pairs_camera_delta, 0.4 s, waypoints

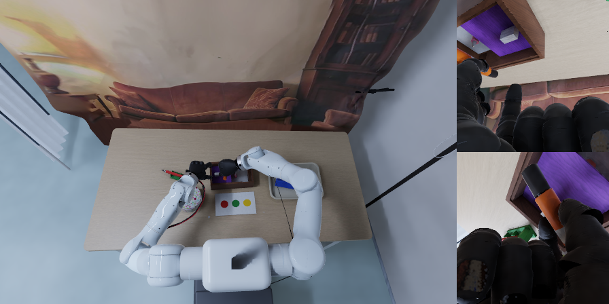R -12 106 1430, -2 51 86, 100 7 -2, 17, tips 11 -134 187, 8 -161 188, -5 -135 119, 4 -134 105, 26 -135 103. L -103 110 1367, 66 32 68, -7 -88 48, 45, tips 7 125 196, 13 182 194, -2 143 106, 14 142 90, 39 133 86. Camera 1410, 0 -50 -87

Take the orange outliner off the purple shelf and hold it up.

R: position x=-5 y=+0 z=-35 rotation rx=-9.9 ry=+1.4 rz=+14.7 grip=-10 thumb thumb_x=+0 thumb_y=+0 thumb_z=+0 index index_x=+0 index_y=+0 index_z=+0 middle middle_x=+0 middle_y=+0 middle_z=+0 | L: position x=+8 y=+6 z=-27 rotation rx=+12.4 ry=+10.6 rz=-7.1 grip=-1
